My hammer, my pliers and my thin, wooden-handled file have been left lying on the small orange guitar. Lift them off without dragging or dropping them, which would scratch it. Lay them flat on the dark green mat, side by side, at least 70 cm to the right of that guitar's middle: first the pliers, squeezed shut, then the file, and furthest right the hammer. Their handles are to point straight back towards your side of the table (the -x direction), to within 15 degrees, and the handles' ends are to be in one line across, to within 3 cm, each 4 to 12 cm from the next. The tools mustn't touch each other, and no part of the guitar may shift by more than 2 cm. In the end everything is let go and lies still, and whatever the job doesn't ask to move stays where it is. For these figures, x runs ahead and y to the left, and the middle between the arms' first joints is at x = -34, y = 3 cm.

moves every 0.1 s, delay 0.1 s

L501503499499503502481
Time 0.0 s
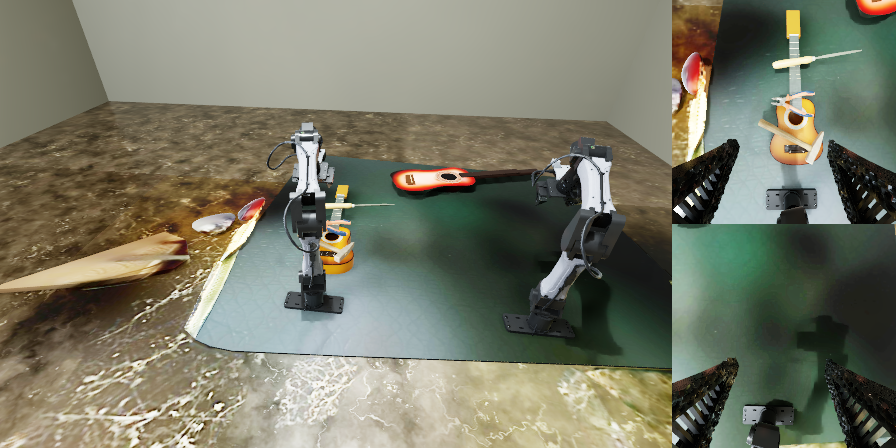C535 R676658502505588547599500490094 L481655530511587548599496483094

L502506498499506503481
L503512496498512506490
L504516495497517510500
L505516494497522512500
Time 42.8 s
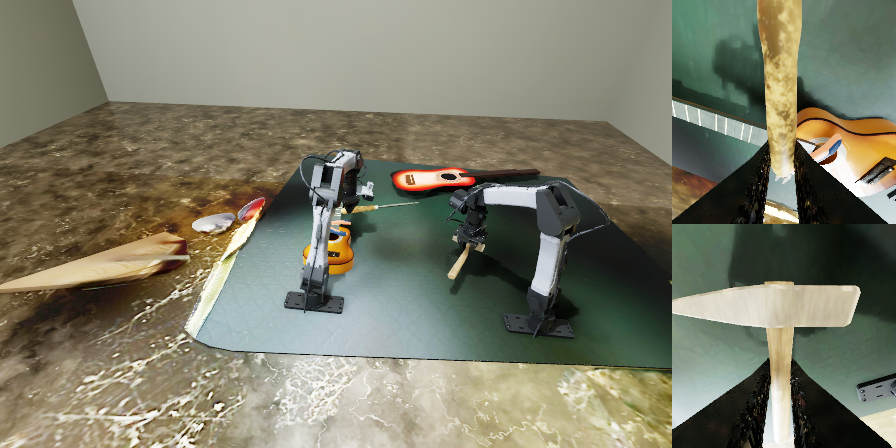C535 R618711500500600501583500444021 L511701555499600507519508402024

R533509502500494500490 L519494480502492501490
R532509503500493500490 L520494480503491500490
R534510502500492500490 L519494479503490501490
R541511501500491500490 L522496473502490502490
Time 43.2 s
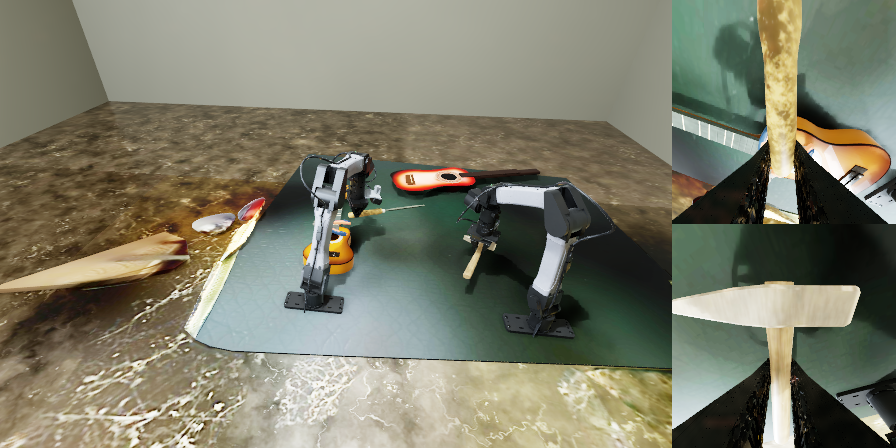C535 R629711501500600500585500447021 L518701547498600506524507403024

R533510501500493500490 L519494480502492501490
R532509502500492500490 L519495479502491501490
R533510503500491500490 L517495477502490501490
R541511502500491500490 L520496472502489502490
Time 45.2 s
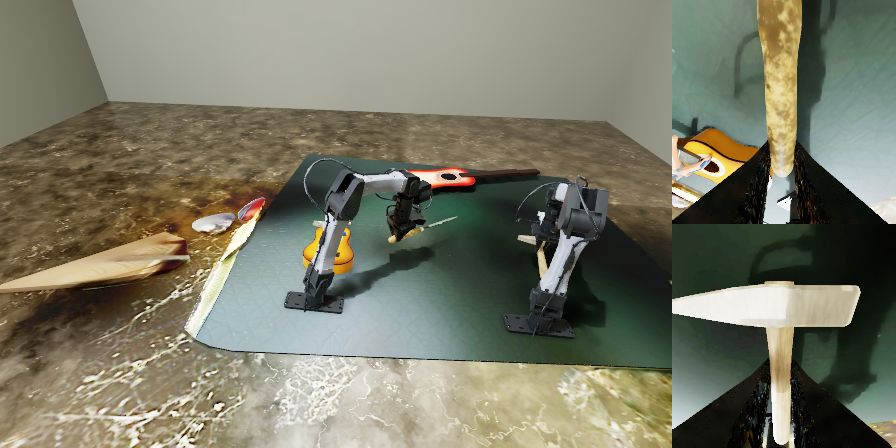C535 R687711504500600501595501467021 L555700509495600508548509413024

R536513507499494501490 L514505480503492506490
R534513504498493501490 L513509480503492507490
R535513505498492501490 L512511481504490507490
R542513507498491501490 L517514479505489506490
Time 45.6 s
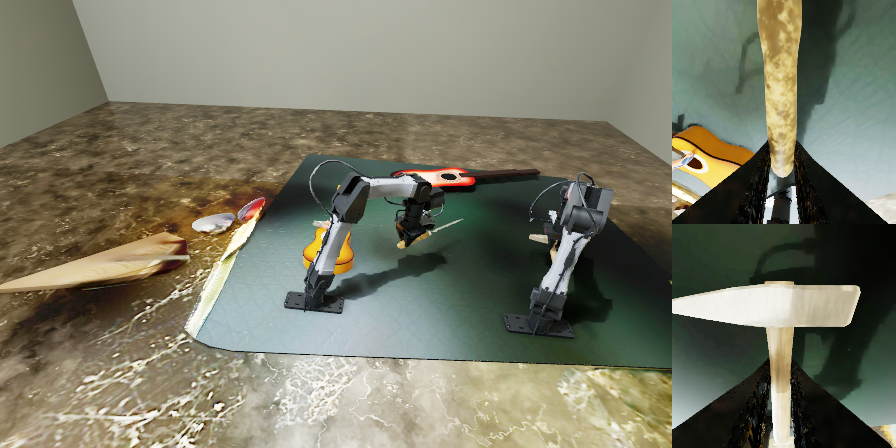C535 R699711506500600502596500471021 L562702501494599508553510416024

R534514504498494501490 L513513483504492506490
R533516502498494502490 L511518485504492506490
R533517501497493502490 L510523489505491505490
R541519504497492502490 L512530488506490505490
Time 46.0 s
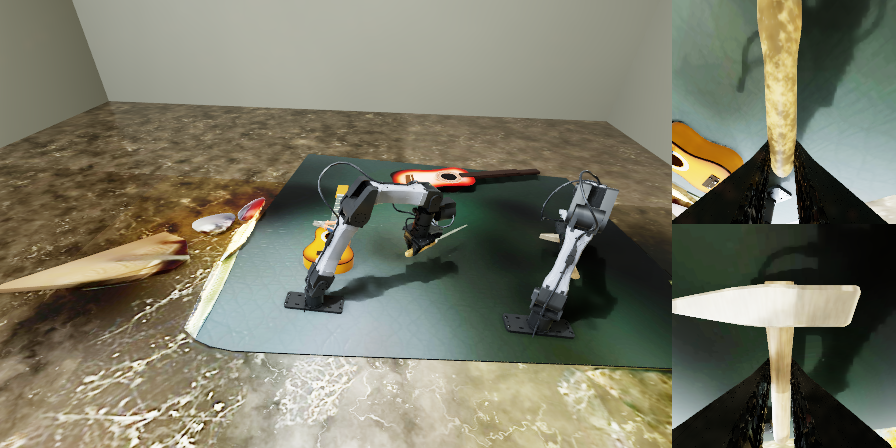C535 R711711507500600502597500476021 L567706494491599508557512419024

R534518502497494502490 L511526491506492504490
R532524501497494502490 L509532494506493504490
R529531500497493503490 L505539498506493505490
R532536502497493503490 L503545500506492505490
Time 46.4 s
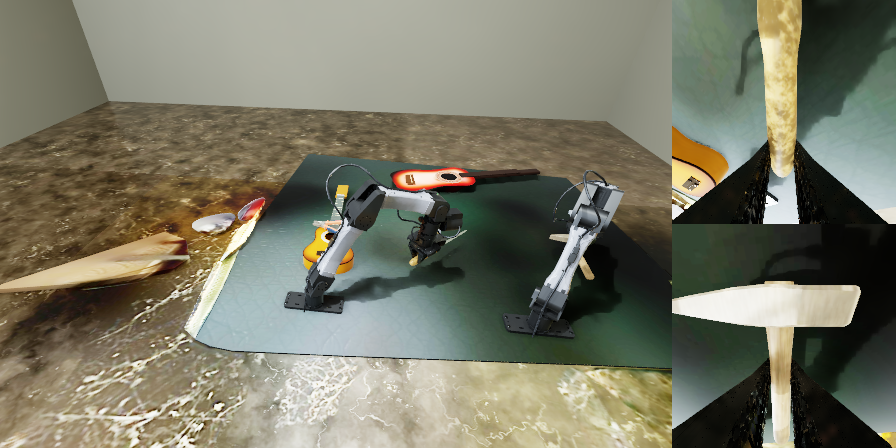C535 R722713508501600502598500481021 L571713491489599510562514422024

R527533501498495502490 L501539500505494505490
R519534501499497501490 L501534501505496504490
R512533503 L501529503505497503490
R510535505500497500490 L499528503505498503490
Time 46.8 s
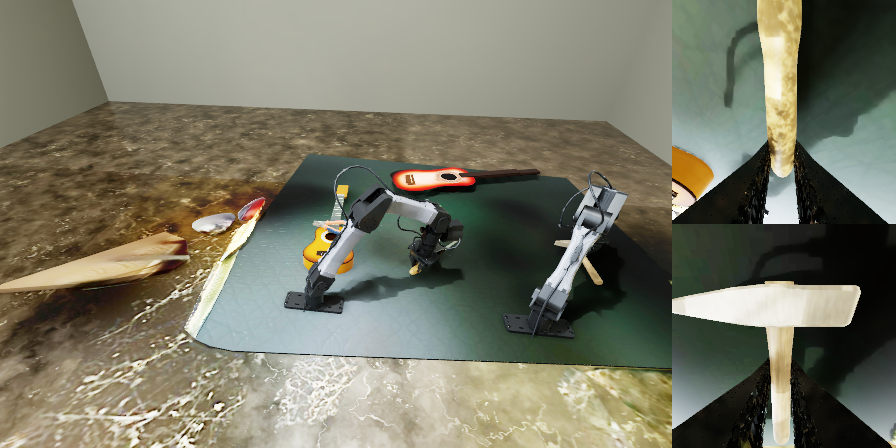C535 R728719507499600500599501484021 L572722490488599510565515425024

R508539503 L497529503505499504490
R506540500 L496526503505499505490
R504538498 L497523503505499504490
R504536497 L497521502505499504490
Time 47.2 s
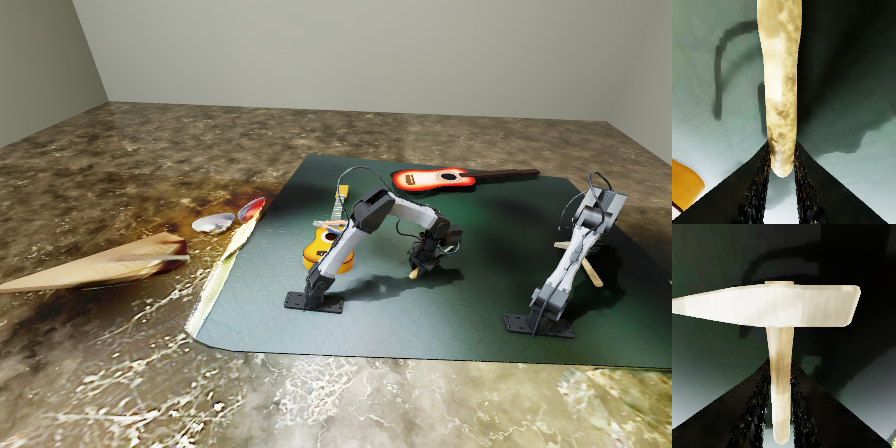C535 R729723509500600501599500486021 L572727490488599510565516426024

R503532497 L496517502504499504490
R503525497 L495510502504499505490
R501518496 L494505502504499506490
R501518496498500502490 L494505502504499506490
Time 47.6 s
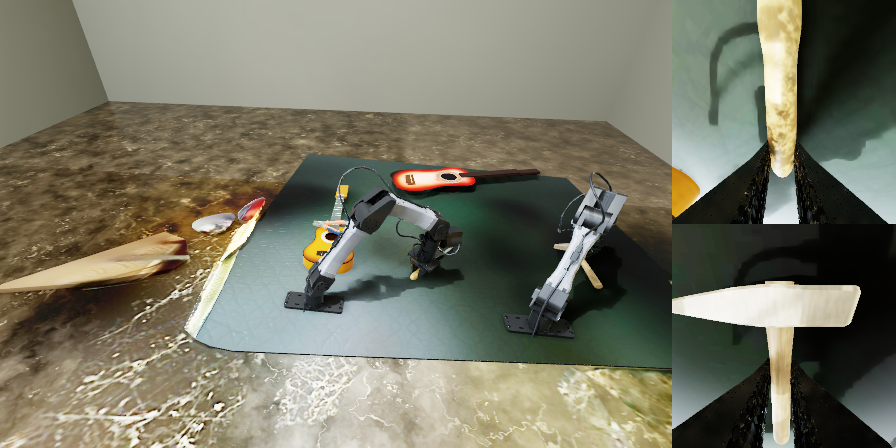C535 R730724509500600502599500486021 L573728490489599511566516426024

R501518496498501502490 L493505502503500506490
R501518496498501502490 L494505502503500506490
R501518496498501502490 L493505501503500506490
R501518496498501502490 L493505502503500506490
R501518496498501502490 L494505502503500506490
R501518497498500502490 L493505501503500506490
R500516497 L494505501503500506490
R499511498 L494505502503500506490
R499506499 L493505502503500506490
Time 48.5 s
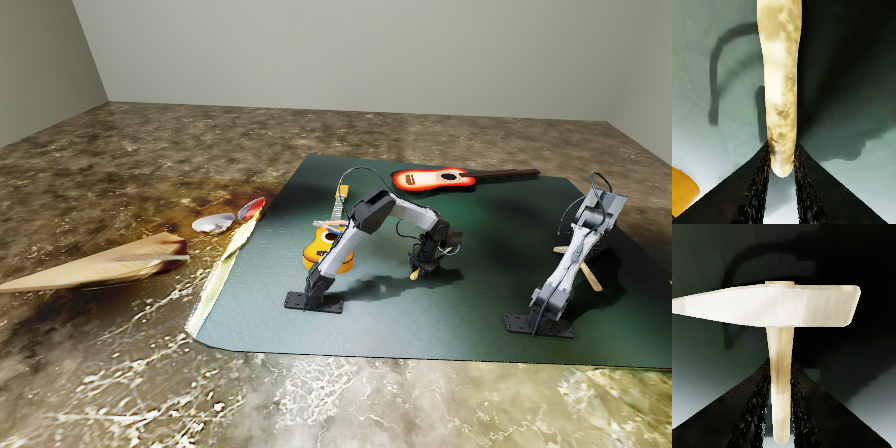C535 R730728508499600500599501485021 L573728490489599511566516426024

R500504500 L494505501503500506490
R500504500 L493505501503500506490
R499504500 L494505501503500506490
R499504500 L494505502503500506490
R499504500 L493505501503500506490
R499504500 L493505501503500506490
R499504500 L493505502503500506490
R499504500 L493505502503500506490
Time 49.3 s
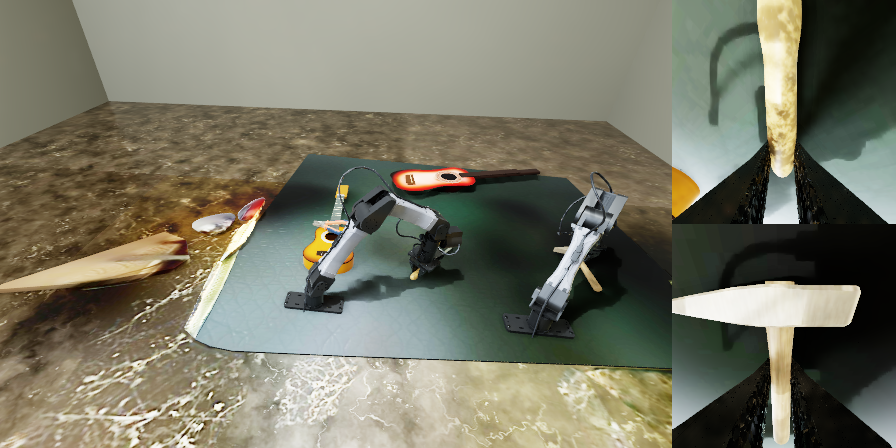C535 R730728508499600500599501485021 L573728490489599511566516426024

R499504499 L494505501503500506490
R499503499 L494505502504500506490
R499502500 L493505502503500506490
L493505502503500506490
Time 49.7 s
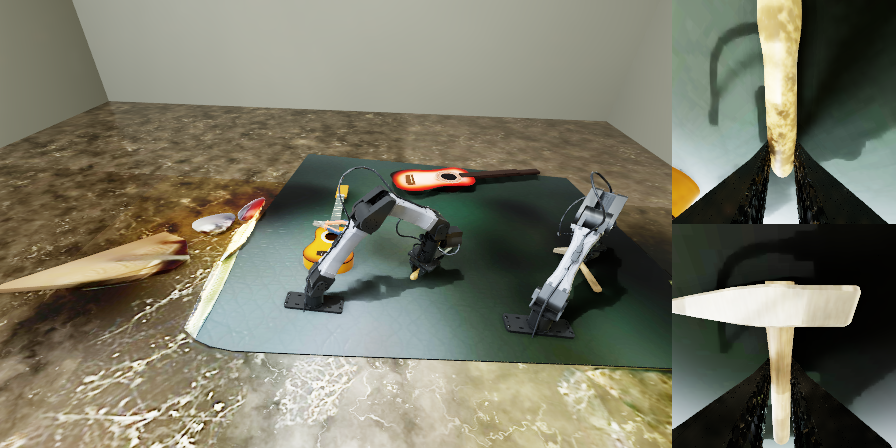C535 R730728508499600500599501486021 L573728490489599511566516426024

L493505501503500506490
R500501500500500500534 L493505501503500506521
R500501500500500500534 L494505502503500506521
R500501500500500500527 L493505502503500506519
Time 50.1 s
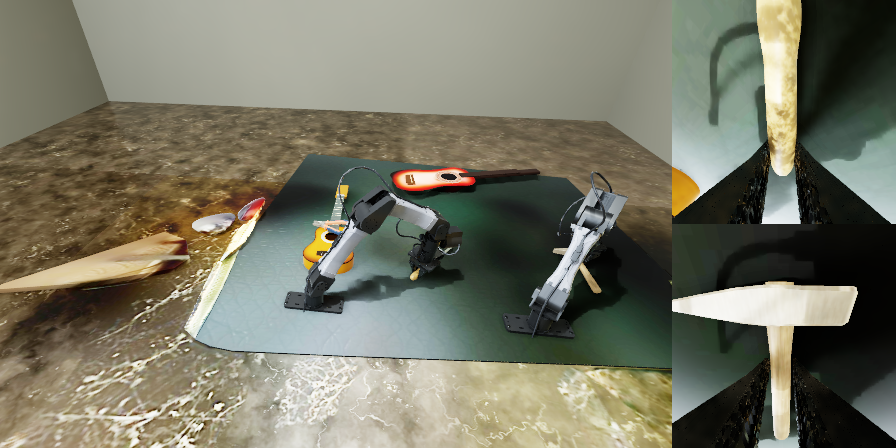C535 R730728508499600500599501486053 L573728490489599511566516426043

L494505501503500506500
L493505501503500506500
L493505502503500506500
R499490500 L495499500504500506500
R499479500 L496493499504500506500
R483464499499503501500 L497479498503501505500
R468451498500505501500 L495467496502502506500
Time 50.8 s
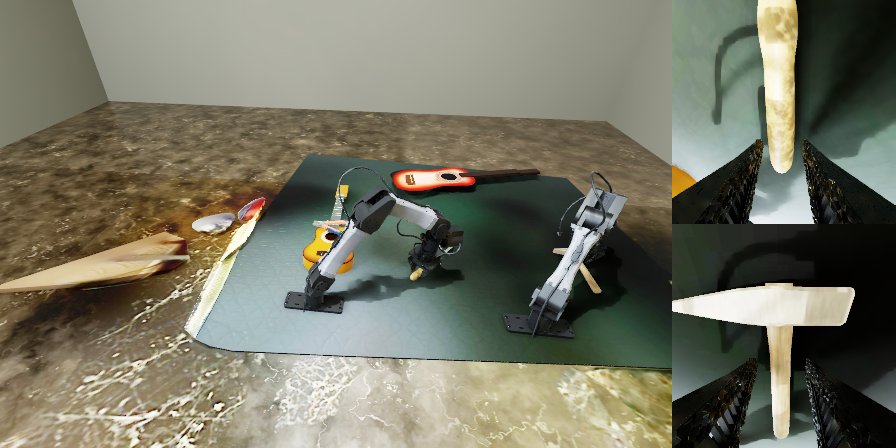C535 R731727508499600500599501485054 L574725490490599512566515426044

R455454495500507501500 L489463499501503506500
R446461495500508500500 L483462502500505507500
R442476492498509502500 L478463503499506507500
R456489491497508503500 L480468503500505506500
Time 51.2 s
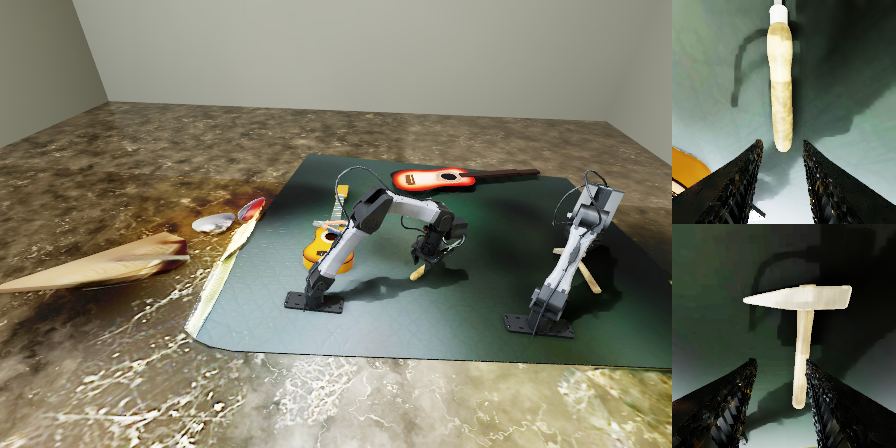C535 R718715509501600502598500482054 L574717490489599511563516424044

R460494491497509502500 L477470509499506504500
R458493491498510501500 L472473514498506504500
R452491492499510500500 L468474519497507505500
R462489498501508499500 L471481513497506505500
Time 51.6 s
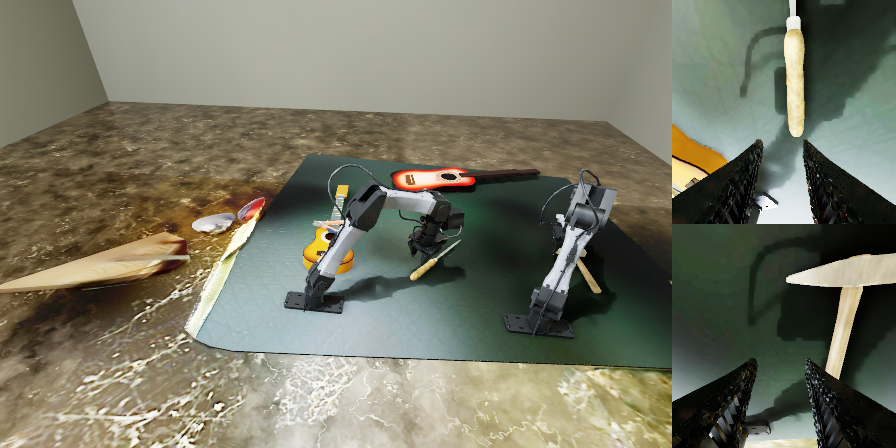C535 R704716506498600498597502476054 L570709495491599512560515422044

R464490499502509499500 L469488511496507506500
R463493498502510499500 L467493510495508506500
R457494496501511500500 L463494513494508506500
R465493499502509499500 L470494511495507505500
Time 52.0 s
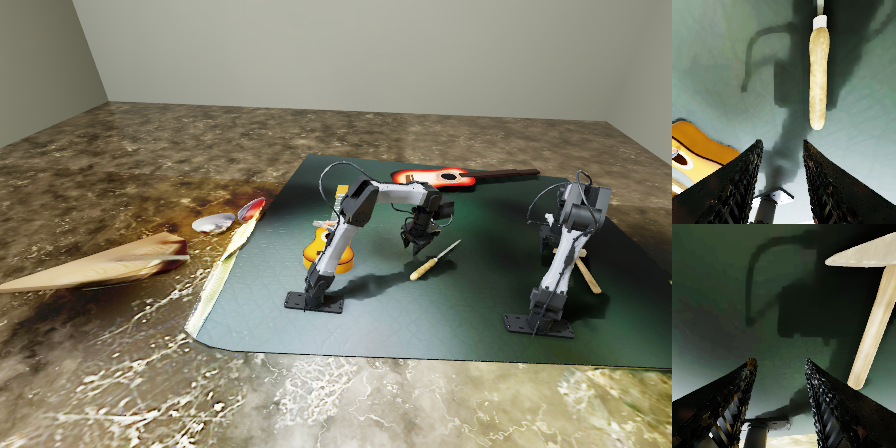C535 R692715505498600498596501471054 L563706500489599510556514419044

R465492500503509499500 L471494511496507504500
R463494498503510499500 L471495511495508503500
R456494497502511499500 L467496513495509503500
R464494498502509499500 L474496511496507502500
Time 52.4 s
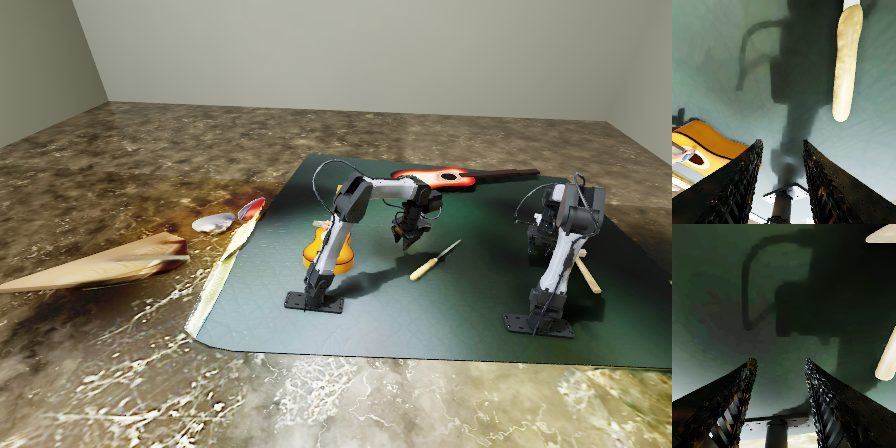C535 R680714505499600498594501467054 L555705506488599507552512416044

R466494499502510499500 L476496512496508501500
R464495497502511500500 L477497513496509501500
R457495496502511500500 L474497516496509501500
R464495497502509500500 L479497513497507500500
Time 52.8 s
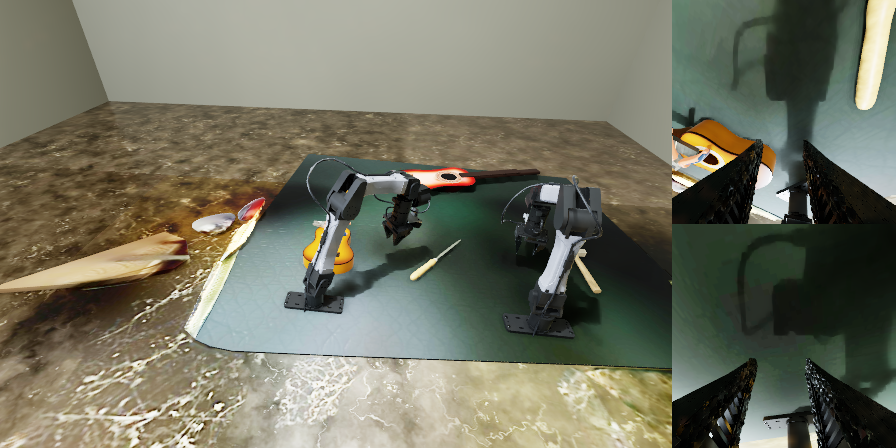C535 R668714505499600498593500462054 L548704512488599505548510413044

R465494497502511500500 L479497513497508499500
R463495496502512500500 L479497513497509499500
R456496495502512500500 L477497516496509499500
R465496495502509500500 L481497513497507499500
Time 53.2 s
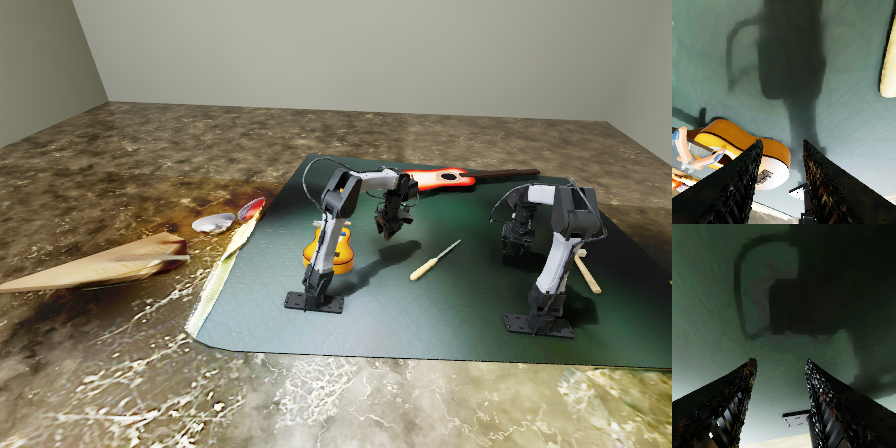C535 R656713504500600499590500457054 L541703518488599503544508411044

R466495496502511500500 L481497512497508499500
R465495496501512500500 L481497512497509498500
R457495495501512500500 L478496515497510498500
R465495496501509501500 L481497512497508498500
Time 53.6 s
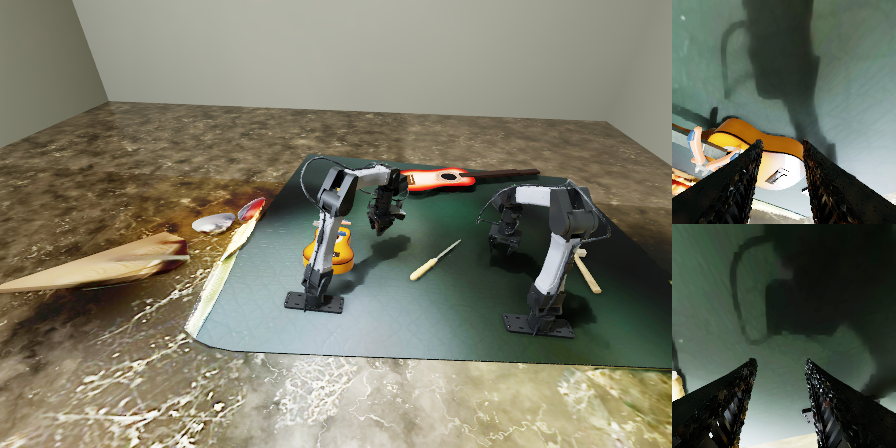C535 R644713503500600499588500452054 L534702524490599502540506408044

R466495498501511501500 L481498513497508498500
R464495499501512501500 L481497513497509498500
R456494500501511501500 L479496516497510497500
R463495501501509501500 L484496513498508497500
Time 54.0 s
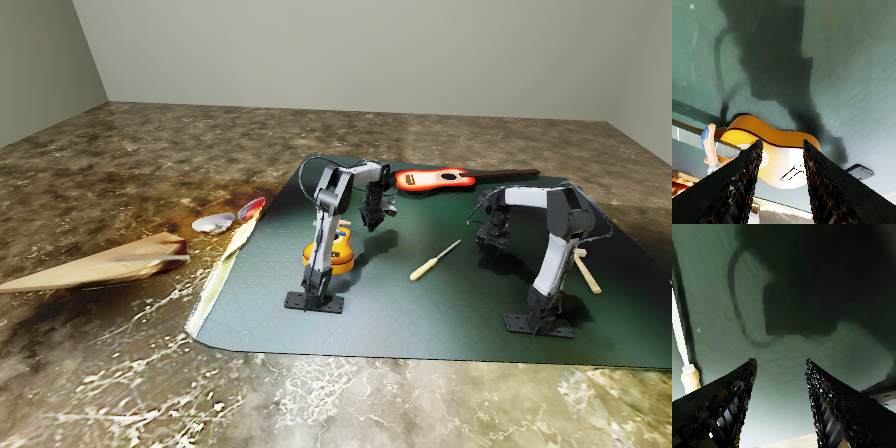C535 R633713502500600501585500448054 L526702529490600499535503406044

R464497500500510500500 L485495515499508497500
R462498499499512500500 L485494517499509497500
R455497499499512500500 L483493521499510496500
R464497497499510500500 L486494518499508497500
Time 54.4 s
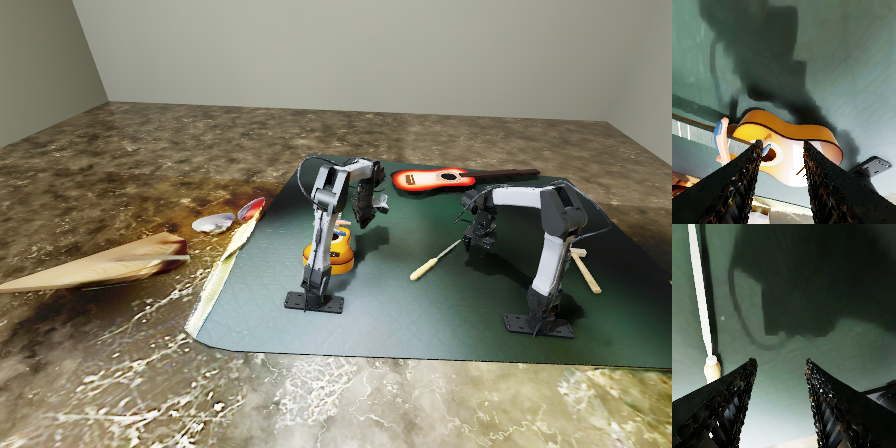C535 R620713503500600502582501443054 L520701535493600500530502405044

R466497496499510500500 L485498516498508497500
R465498495498511500500 L485501516497509498500
R457498495498511499500 L482502519497509498500
R466499493497509499500 L485503516497508498500
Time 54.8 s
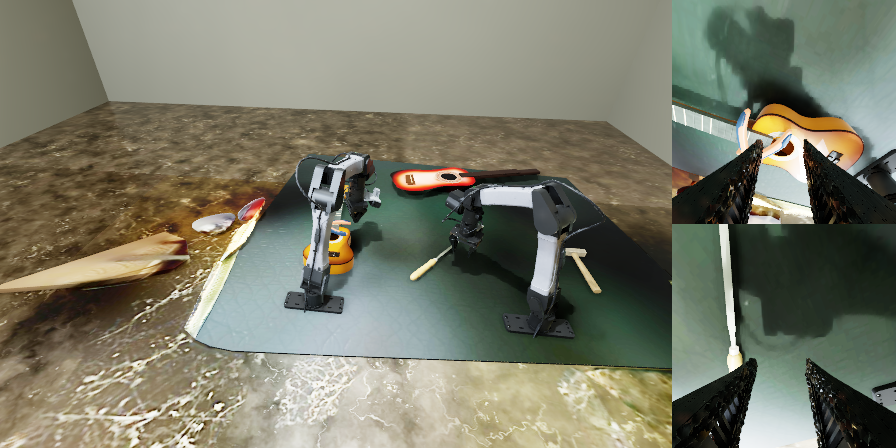C535 R608712503499600504578503438054 L513698541495600502525504403044

R468499491497509498500 L485505515496508499500
R468498491496510498500 L485506515495509498500
R463498492497511498500 L483505518495509498500
R468499490497509498500 L484506513495507499500
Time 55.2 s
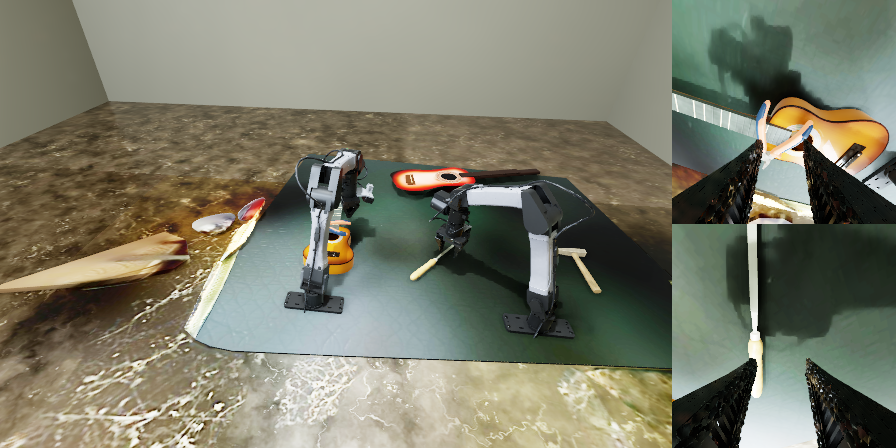C535 R596712503498600504575505434054 L507697548497600504520505402044

R475500489496508497500 L486506509494507499500
R481500490496508497500 L490507505494507499500
R482500492496507497500 L492507504493507499500
R484500490496506497500 L492508502493505499500
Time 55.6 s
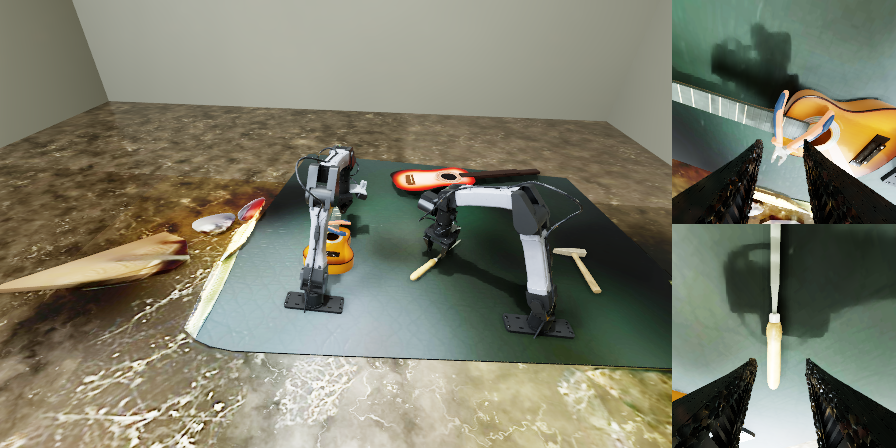C535 R587712503497600504571505430054 L502697553498600505516506401044

R488500490496505496500 L493508501493504499500
R491500490496504496500 L495508499493504499500
R493501490496504496500 L496508498493504499500
R494501491496504496500 L497508498493503499500
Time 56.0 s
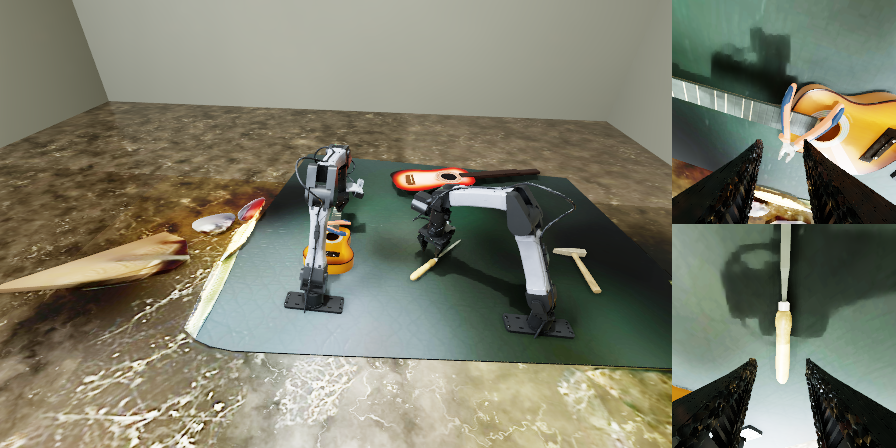C535 R582712502497600504569505428054 L499696555499600505513506401044

R494501491496503496500 L497509498493503499500
R493501491496503497500 L497509498493502499500
R496502490497502497500 L498509497493502499500
R498502490497502497500 L499509496493502500500
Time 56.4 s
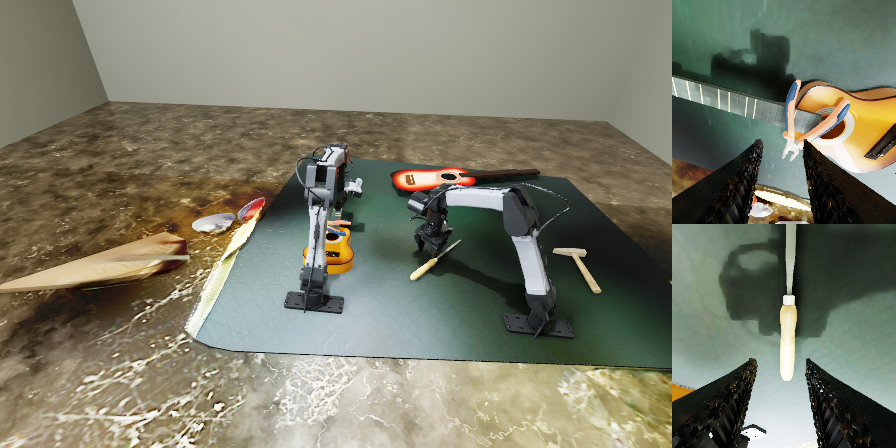C535 R580712502497600504568505427054 L498696557499600505512505401044

R500502491497502496500 L501509495493502500500
R501502492497502496500 L501509494493501500500
R502502492497502496500 L501509494493501500500
R502501492497501497500 L501509493493501500500
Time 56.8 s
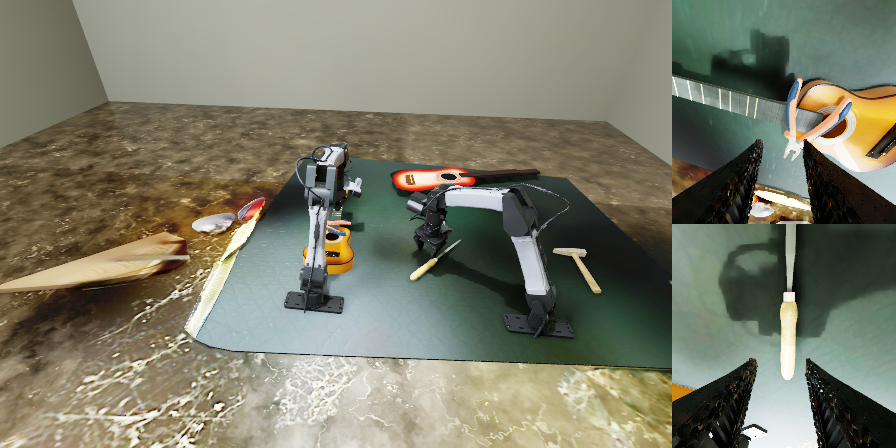C535 R579712502497600504568505426054 L498696557499600505511505401044

R502501492497501497500 L501509494494501499500
R502501492497501497500 L501509494494501499500
R502501492497501497500 L501509494494501500500
R502501492497501497500 L501509494494501500500
R502501492497501497500 L501510494493501500500
R501501493497501497500 L501510494493501500500
R500501495498501498500 L501509494494501500500
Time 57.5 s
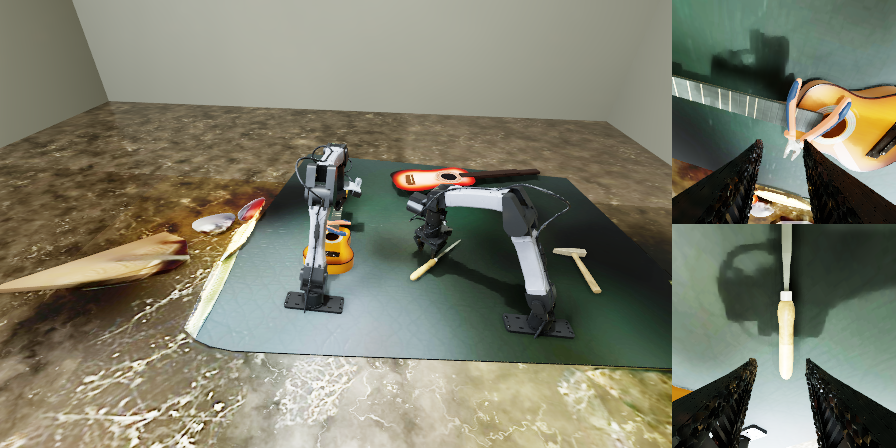C535 R580712501499600503567503426054 L498696557499600505511505401044

R500501497 L501509494494501500500
R501501498 L501509494494501500500
L501509494494501500500
L501509494494501500500
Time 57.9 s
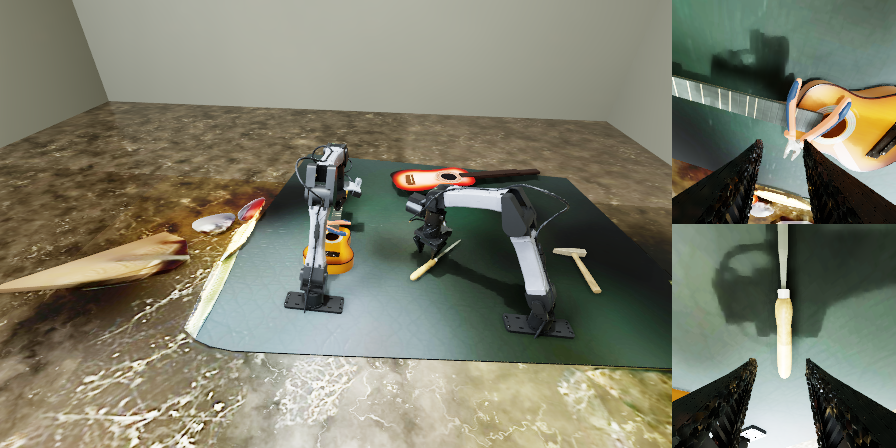C535 R580712500499600502567502426054 L498696557499600505511505401044

L501509494494501499500
L501506495495500499500
L501502497
hold
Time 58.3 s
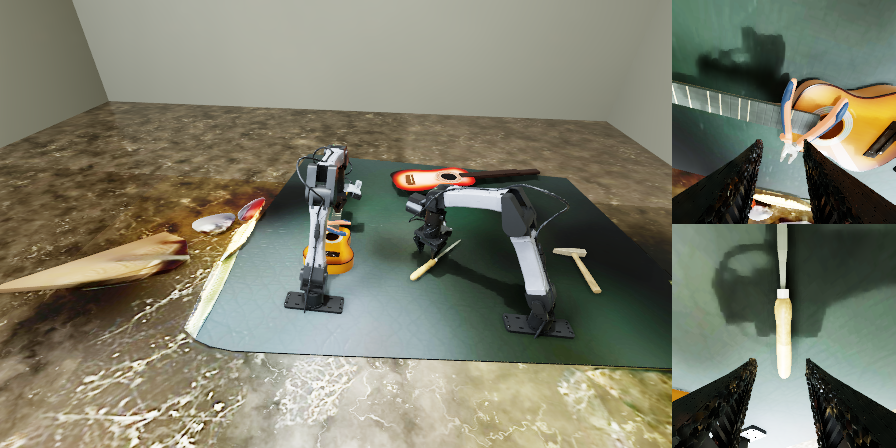C535 R580712500500600502567502426054 L498699555499600500510500401044

hold
hold
hold
R501505500499499499494 L500505499
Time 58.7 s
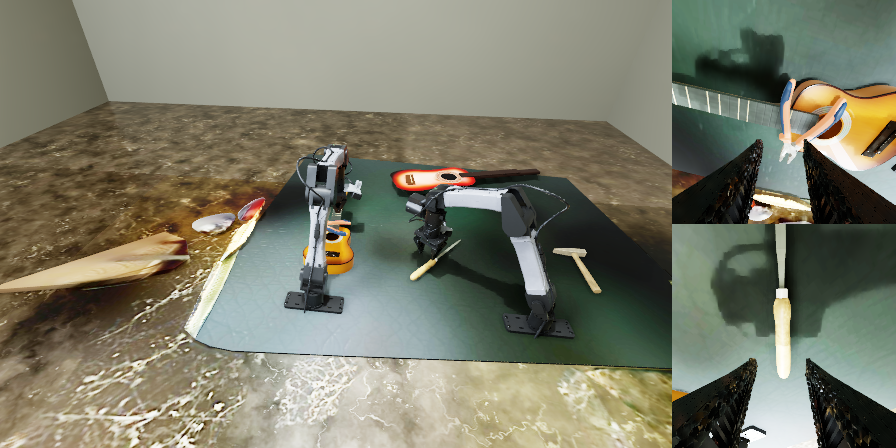C535 R580712500500600502567501426054 L498698555499600500510500401044

R501509501499499500494 L500509499499500500500
R502519501 L500521499498501501500
R502525501500498500500 L501530499497501501500
R502526502 L501530500
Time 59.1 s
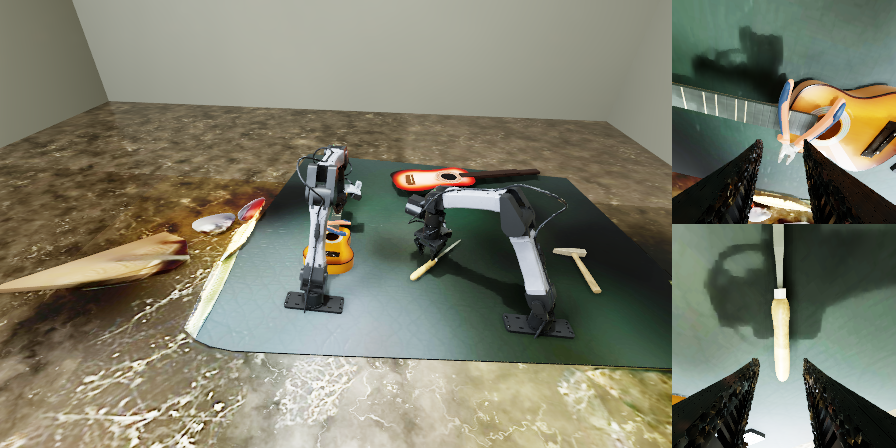C535 R581715499502600500567499426049 L498701554499600497510497401044

R499524505501498502500 L502527504
R496522506502497503500 L502523506
R497520506502497503500 L502521506502501500500
R497519505502498502500 L502519506
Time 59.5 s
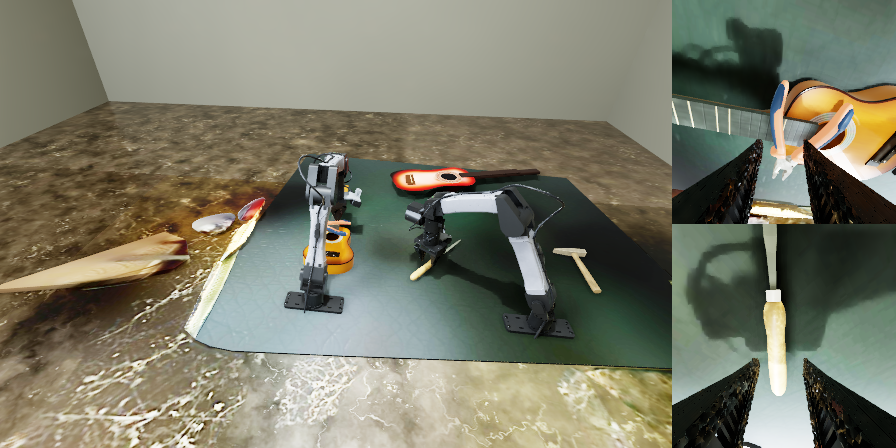C535 R581721499502600500567498426049 L498708553498600494510495401044

R497517505502498502500 L502517506
R498516505502498502500 L501517504
R499515504501498502500 L501517503
R499515503 L501517503
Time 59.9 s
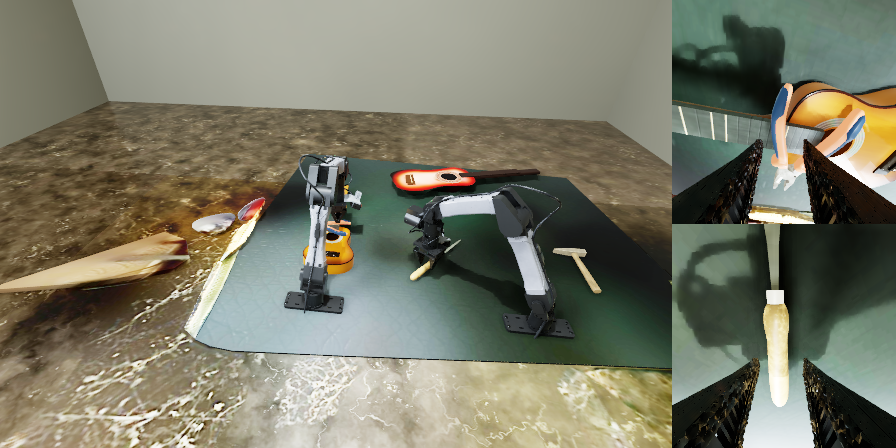C535 R581724499502600500567499426049 L498711554499600495510495401044

R499514503 L501515504
R499511503 L501512504
R499509503 L501509503
R499507503 L501508502
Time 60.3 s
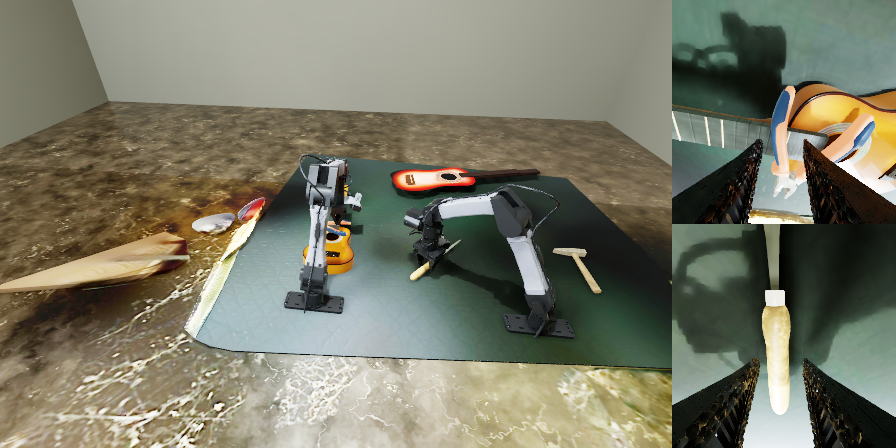C535 R581726499502600500567499426049 L498713554499600495510495401044

R500507503 L501508501
R500507502 L501508501
R500507502 L501508501
R501507502 L500508501
R501507502 L500507501
R501507502 L501505501
